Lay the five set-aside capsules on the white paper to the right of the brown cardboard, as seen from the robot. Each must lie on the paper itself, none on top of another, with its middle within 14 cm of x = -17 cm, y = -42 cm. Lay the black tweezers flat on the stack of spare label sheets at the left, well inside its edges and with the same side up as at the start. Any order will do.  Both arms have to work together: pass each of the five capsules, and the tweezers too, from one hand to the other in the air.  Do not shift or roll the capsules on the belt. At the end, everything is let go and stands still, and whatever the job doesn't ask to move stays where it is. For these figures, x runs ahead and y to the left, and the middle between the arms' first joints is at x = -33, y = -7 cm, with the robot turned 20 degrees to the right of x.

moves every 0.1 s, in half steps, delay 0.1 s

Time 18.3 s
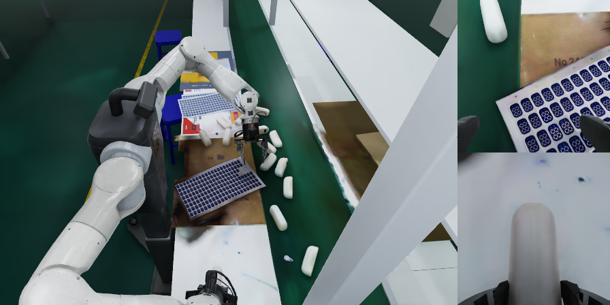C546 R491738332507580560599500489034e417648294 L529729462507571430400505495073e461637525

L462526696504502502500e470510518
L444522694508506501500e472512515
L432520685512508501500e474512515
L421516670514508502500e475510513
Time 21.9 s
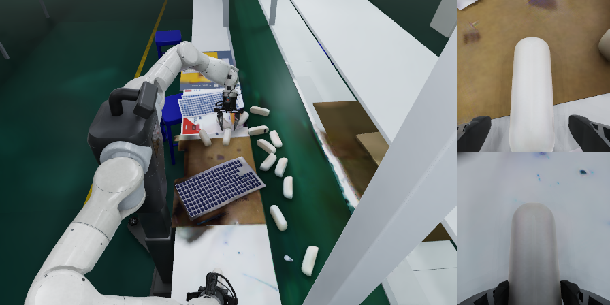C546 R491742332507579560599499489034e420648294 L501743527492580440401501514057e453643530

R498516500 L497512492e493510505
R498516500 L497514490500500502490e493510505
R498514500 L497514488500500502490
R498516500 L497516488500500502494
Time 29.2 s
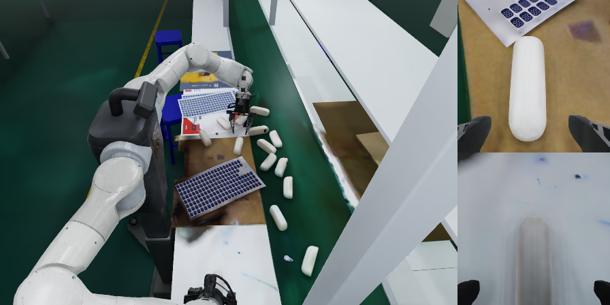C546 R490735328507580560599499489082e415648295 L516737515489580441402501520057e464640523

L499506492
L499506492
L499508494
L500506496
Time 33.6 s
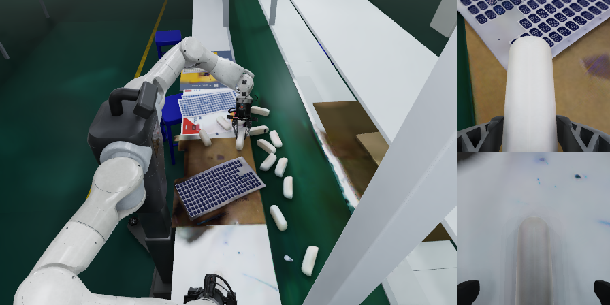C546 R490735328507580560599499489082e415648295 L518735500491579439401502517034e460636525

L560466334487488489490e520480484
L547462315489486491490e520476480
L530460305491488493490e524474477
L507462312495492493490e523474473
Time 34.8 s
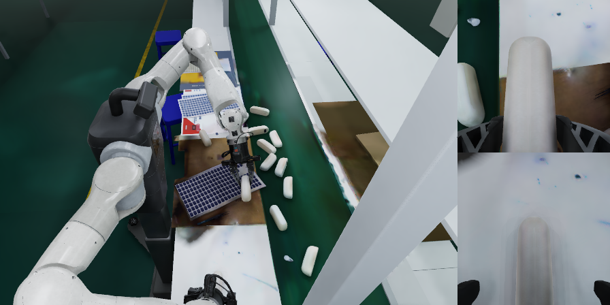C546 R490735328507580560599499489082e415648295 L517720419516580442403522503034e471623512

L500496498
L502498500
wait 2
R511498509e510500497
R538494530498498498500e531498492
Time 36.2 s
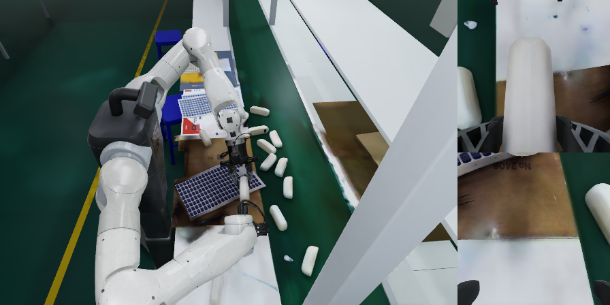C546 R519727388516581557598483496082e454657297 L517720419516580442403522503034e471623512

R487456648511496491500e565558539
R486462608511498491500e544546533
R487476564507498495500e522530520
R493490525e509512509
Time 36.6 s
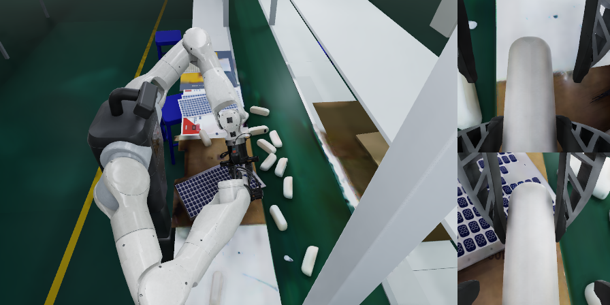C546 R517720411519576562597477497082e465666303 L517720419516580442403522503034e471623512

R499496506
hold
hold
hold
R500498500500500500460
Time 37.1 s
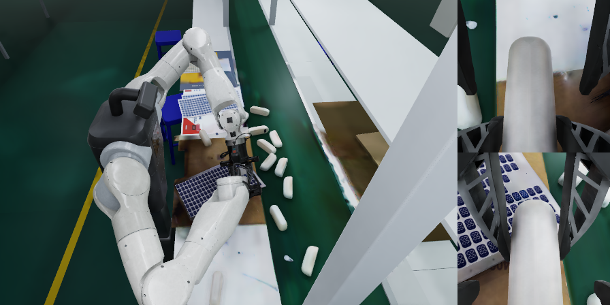C546 R516720412519576562597478497082e466667304 L517720419516580442403522503034e471623512

R500500500500500500460
R500500500500500500460
R500500500500500500474
R500500500500500500487
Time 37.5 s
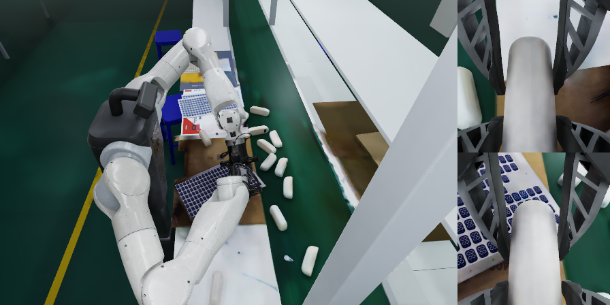C546 R517720412520576562597477497034e466667304 L517720419516580442403522503034e471623512

R500500500500500500490
R500500500500500500490
R500500500500500500490
L500498500500500500540
L500498500500500500540
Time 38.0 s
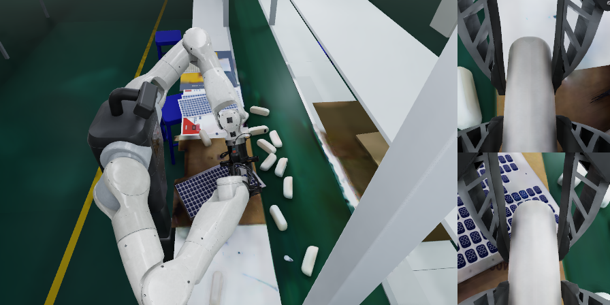C546 R517720412520576562597477497034e466667304 L517720419516580442403522503044e471623512

L500500500500500500530
L500500500500500500510
hold
hold
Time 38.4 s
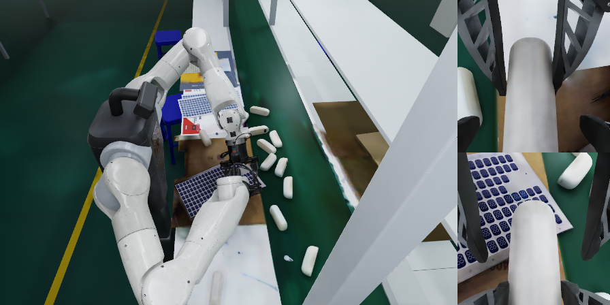C546 R517720412520576562597477497034e466667304 L517720419516580442403522503073e471623512

hold
R503506492e496496496
R511518469498500504490e489486489
R521534433497502510490e478474480
R528546396495504513490e465462474
R527552362494504515490e452456469
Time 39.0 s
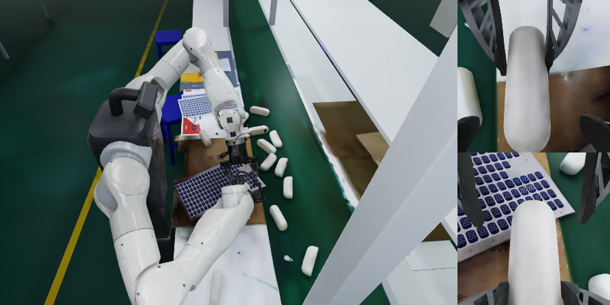C546 R519726401515577562599483498034e461662301 L517720419516580442403522503073e471623512

R521550333496506515490e442454470
R511544310496508515490e432456471
R491536300496510515490e429460476
R472528306499510510490e428466482
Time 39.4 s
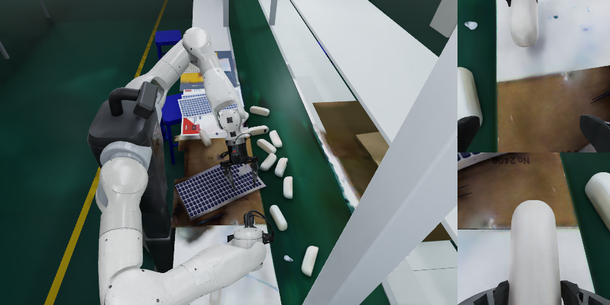C546 R520734365508580560600494495034e449654295 L517720419516580442403522503073e471623512

R457522320499508508490e430474486
R448516347499508508490e441482493
R451512387499506506490e453490495
R468506431e472496497
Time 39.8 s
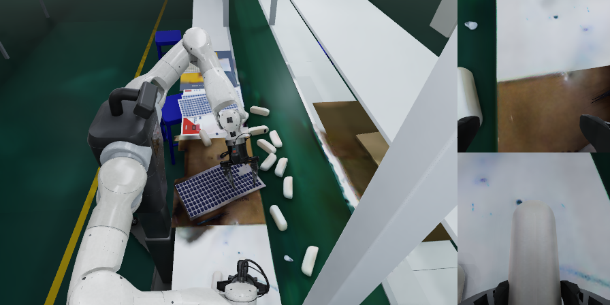C546 R510738334506580560600499491034e438650293 L517720419516580442403522503073e471623512

R489502473e490500499
R499500492
hold
hold
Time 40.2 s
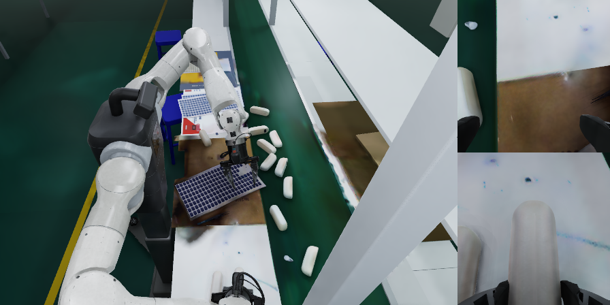C546 R509738330507580560600499490034e435649293 L517720419516580442403522503073e471623512

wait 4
L502500502500498500500e500500500
L511498505496492500500e496498502
L521494512492482503500e493498505
L535492520489472505500e489498509
L548490529484464504500e487498512
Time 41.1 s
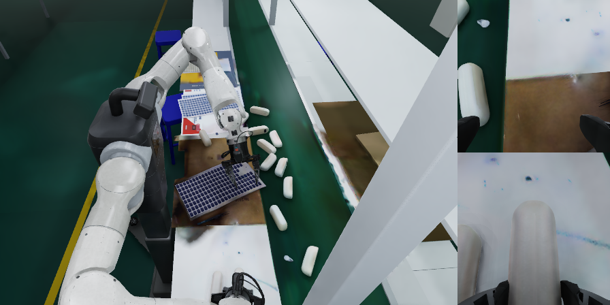C546 R509738330507580560600499490034e435649293 L521718421522577440403520490073e470622513

L561490541482456504500e483498514
L571490558480448504500e481498514
L579490578480440502500e478498517
L584492599480434504500e476498517
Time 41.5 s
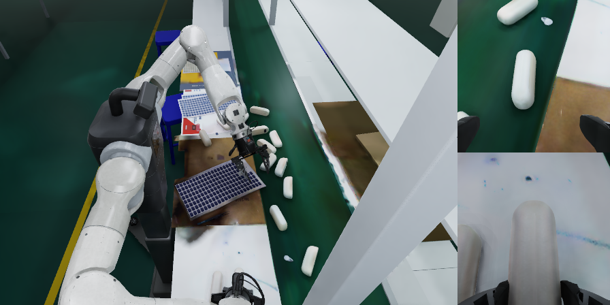C546 R509738330507580560600499490034e435649293 L536716432543568441413514452073e466622516

L584496619480428504500e476498517
L579500644482422502500e474500519
L563508666484418504500e472502519
L545516684487416506500e472502519
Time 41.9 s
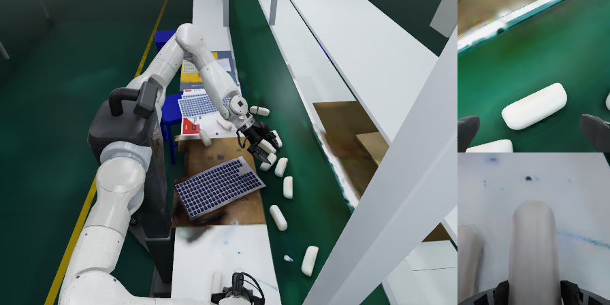C546 R509738330507580560600499490034e435649293 L552715461569563465454501411073e461622520

L522524695489414507500e472502517
L495530702491412509500e472504517
L466536699493414511500e472504517
L441542686493416513500e474506515
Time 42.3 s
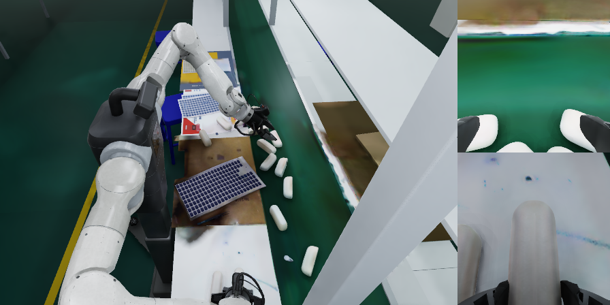C546 R509738330507580560600499490034e435649293 L553720498575566503509494401073e455622523

L420544668493420513500e476506515
L406542648496426515500e477506513
L397540624496434517500e479506510
L398536598496442515500e481506510
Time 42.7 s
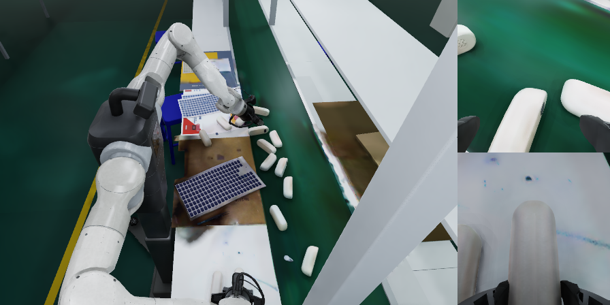C546 R509738330507580560600499490034e435649293 L533730535552575541567494426073e450624526

L404530575498450514500e485506508
L418524554497458512500e489504505
L440518535497470508500e491504505
L464510520498484504500e494502503
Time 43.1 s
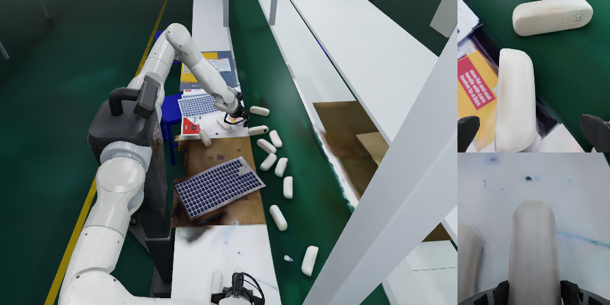C546 R509738330507580560600499490034e435649293 L517735546532579552586499448073e448625527

L487504510500494502500e498500500
L496502502
hold
hold
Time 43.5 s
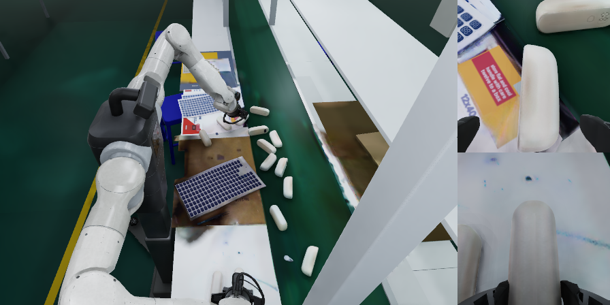C546 R509738330507580560600499490034e435649293 L514736548529580553588500452073e447625527

hold
L500504498500500500483
L502506496500502500483
L506508495500502500490
L507508495500504500500e491520511
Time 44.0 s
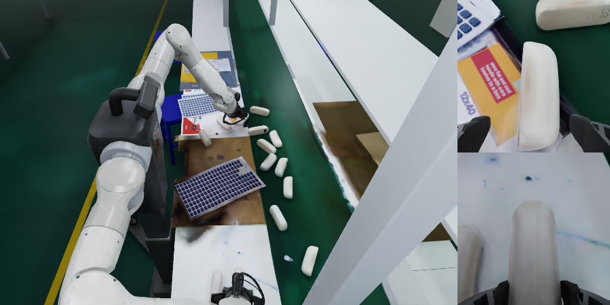C546 R509738330507580560600499490034e435649293 L514737547529580553588500452057e447626528

L506506497e487522512
L502508496
L506506495500502500500
L502502500
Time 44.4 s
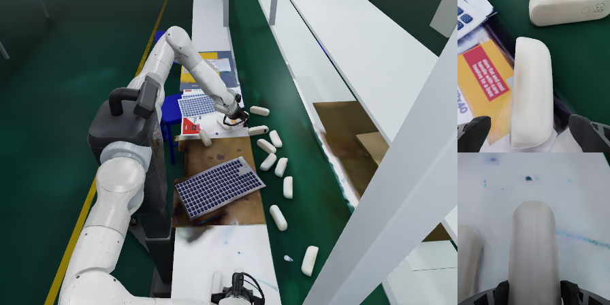C546 R509738330507580560600499490034e435649293 L515738546530580552587500451057e447628529

L502498500
hold
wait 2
R500504500 L505510506
R500508500 L508520513
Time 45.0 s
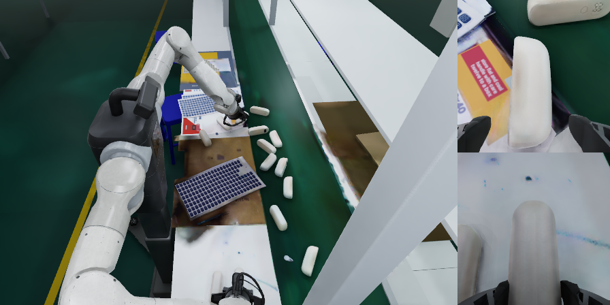C546 R509738330506580560600499490034e435649293 L516739547530580552587500450057e447629529

R500508502 L508518513
R498510502 L505512509
R500512500 L505508506
R500514500 L503508506e495514507
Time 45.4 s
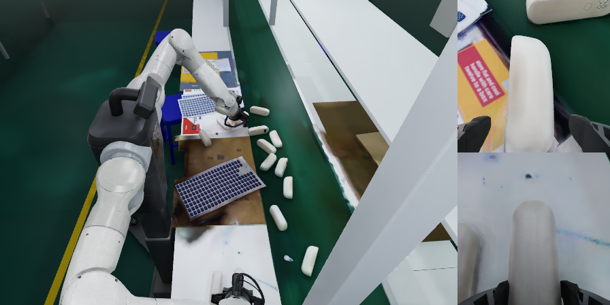C546 R509740330507580560600499490034e436650293 L517742549530580553587500450057e449631529

R500514500 L505508506e495514507
R498514500 L503508506
R498514500 L503508506
R500514500 L503508506
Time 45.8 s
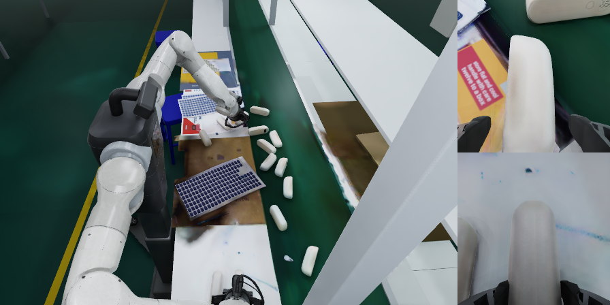C546 R509742330507580560600499490034e437650293 L517744550530580552587500450057e449633529

R500514500 L505508506
R500514500 L505508507500500500490
R498514500 L505510507500500500490
R498514500 L505512507498500500494
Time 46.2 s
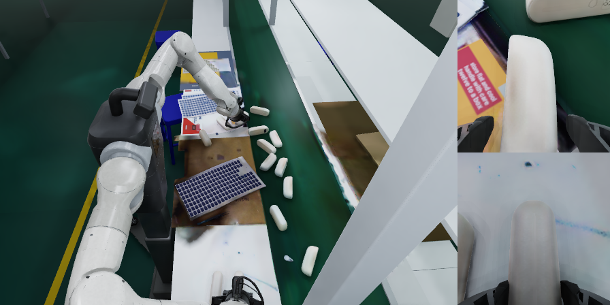C546 R509745330507580560600499490034e438650293 L518746551530580553587500450048e450634529

R500516500 L505512507
R500510500500500502519 L503506506500500500476
R498504500500500502519 L502502502500500500476
R500498500502502500513 L502496500500500500486e491508505
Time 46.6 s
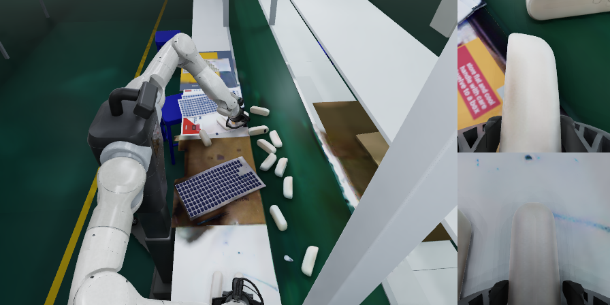C546 R509746330506580560600500490050e439651293 L519747552530580552586500450037e450635529

R500494502 L502492500500500500487e487506506
R498484496 L500484500500498500487
R499474492 L502474500
R503470490 L502470500
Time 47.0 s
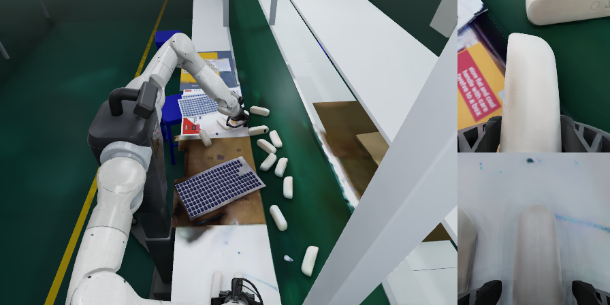C546 R508744329506580560599500490052e437650293 L519744552530580552587500450037e448635530

R503470492 L500472500
R501472494 L500474500
R501472494500500500531 L500474500
R501472492500500500531 L500472498
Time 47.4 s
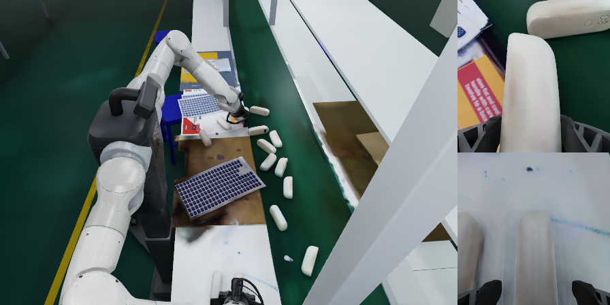C546 R508738327506580560599500490065e435649293 L519738552530580552587501450037e445633531

R503472494500500500518 L500472500
R504482498 L500486500
R504492502 L500496500
hold
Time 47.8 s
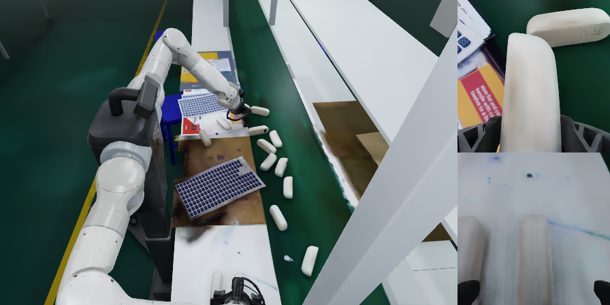C546 R508735326506580560600500490082e434649293 L519735552530580552587500450037e443632531

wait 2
L502498502500502498490e494502503
L508496503500506496490e488502503
L514492502499510492490e482502504
L522486501501516490490e475504507
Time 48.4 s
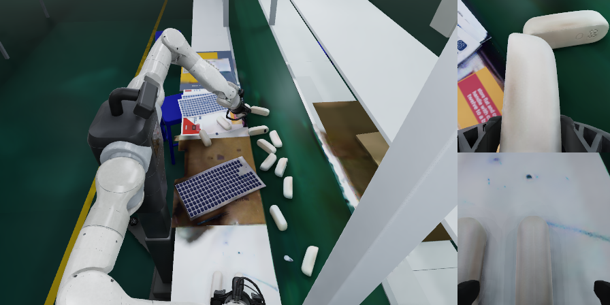C546 R508735326506580560599500490082e434649293 L521734553534579551584498446037e440632532

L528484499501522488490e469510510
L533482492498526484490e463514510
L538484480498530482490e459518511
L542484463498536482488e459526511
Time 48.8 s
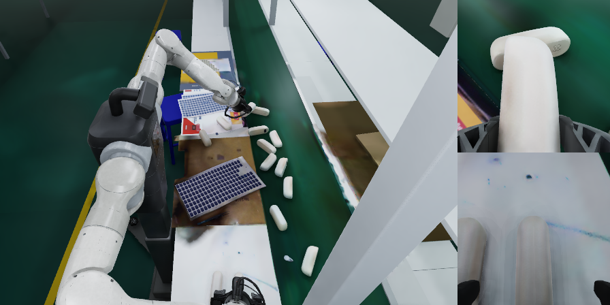C546 R508735326506580560599500490082e434649293 L528730551552574543572489431027e433635533

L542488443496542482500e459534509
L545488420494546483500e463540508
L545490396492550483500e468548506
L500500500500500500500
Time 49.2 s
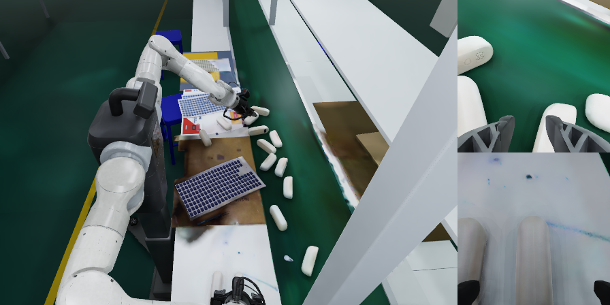C546 R508735326506580560599500490082e434649293 L537728535572567518542479411024e427641535

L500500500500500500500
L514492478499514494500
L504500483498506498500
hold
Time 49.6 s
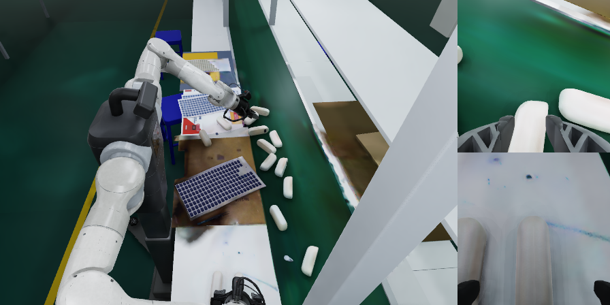C546 R508735326506580560599500490082e434649293 L537728535572567518541479411024e425644535

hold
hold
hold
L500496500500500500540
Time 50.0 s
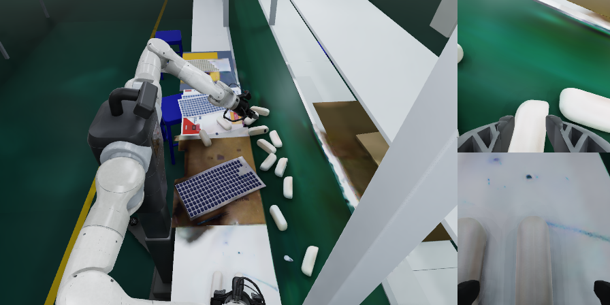C546 R508735326506580560599500490082e434649293 L537728535572567518542479412024e425644535

L500490500500500500540
L500492500500500500537
L500498500500500500518
L500500500500500500507
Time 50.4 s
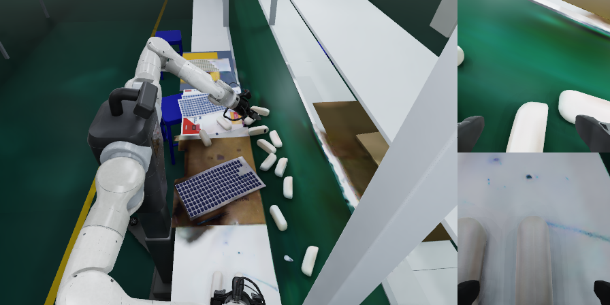C546 R508735326506580560599500490082e434649293 L537727535572567518542479412073e425642535

hold
hold
L495502509500498502500e502492500
L485504530503488506500e510478497
L474508555505476511500e523460493
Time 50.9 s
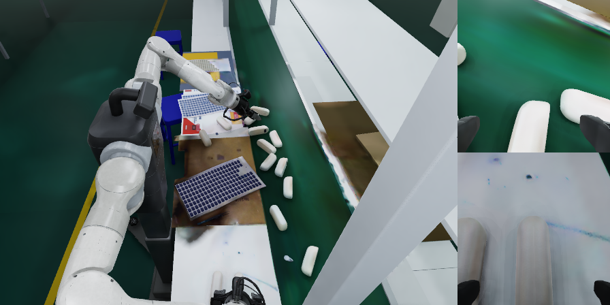C546 R508735326506580560599500490082e434649293 L536727537570568521546480413073e427640535

L467510564506468515500e539450490
L466514556506466519500e553448484
L470522538506468521500e566456480
L476528515506472519500e574466478
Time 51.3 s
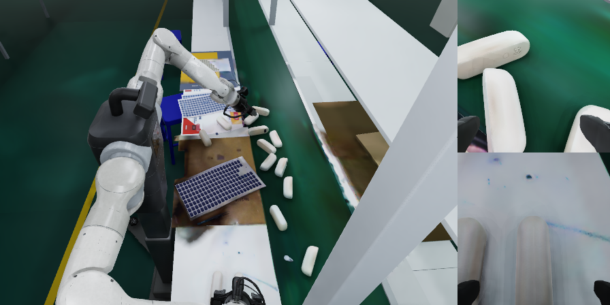C546 R508735326506580560599500490082e434649293 L530730548555574537565489425073e435632532

L477534495504476518500e574478476
L482534484502482516500e562490479
L488524487499490510500e539498486
L497508494e515500494
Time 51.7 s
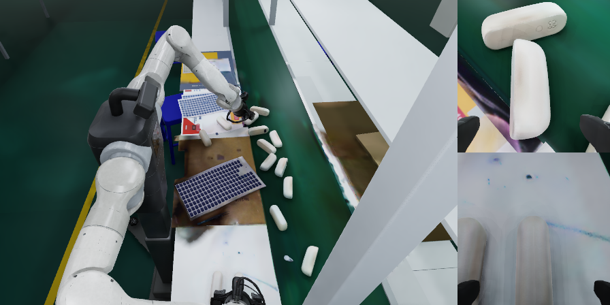C546 R508735326506580560599500490082e434649293 L525736547539580546577499436073e447627528

hold
hold
hold
hold
L502502504502500500483
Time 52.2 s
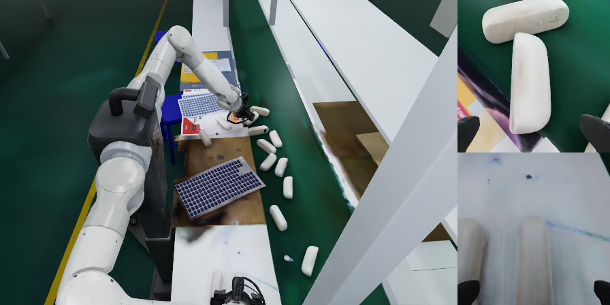C546 R508735326506580560599500490082e434649293 L525737546538580546578499437073e449627528

L503506506502500500483
L505506506500500500490
L507506505
L507506505
